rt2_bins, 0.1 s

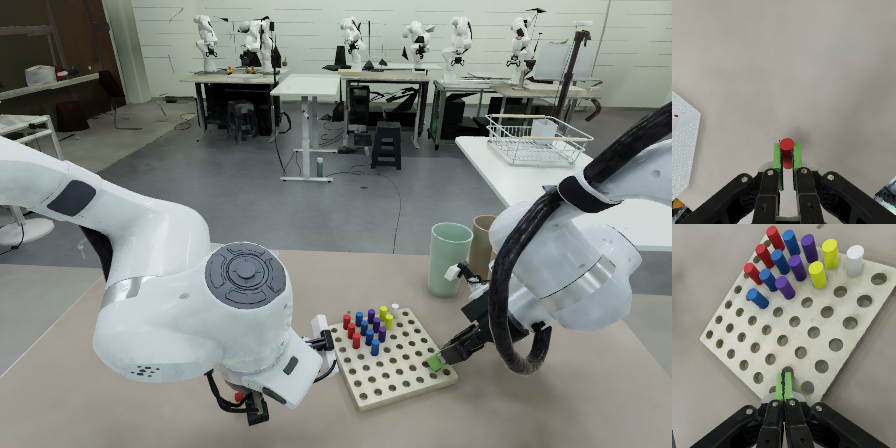R 399 -169 31, 4 65 -76, 79 -49 -38, 0. L 307 134 51, 36 15 -92, -86 -33 -40, 12. Camera -87 -11 565, 88 4 -48, 5 -100 1

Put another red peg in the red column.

0 128 128 128 128 128 128 254 134 116 130 112 115 139 255
